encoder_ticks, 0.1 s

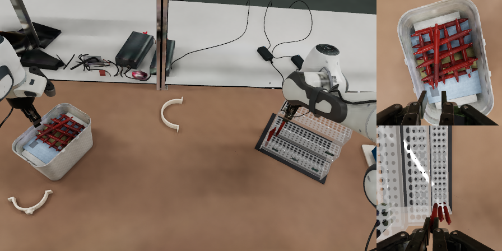R joints 3 22 -1 -100 0 122 124, 650 -497 210, -2 -2 -100, -85 52 0, 9. L joints 12 10 -24 -113 7 122 33, 585 432 241, 0 1 -100, -73 -68 -1, 25. Camera -10 -6 1097, 57 -9 -82, -3 -100 9
2080,2302,2040,908,2043,3433,3464,9,2184,2166,1772,761,2129,3434,2422,25

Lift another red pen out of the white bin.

2084,2311,2041,916,2043,3434,3469,0,2155,2242,1772,820,2159,3443,2381,25
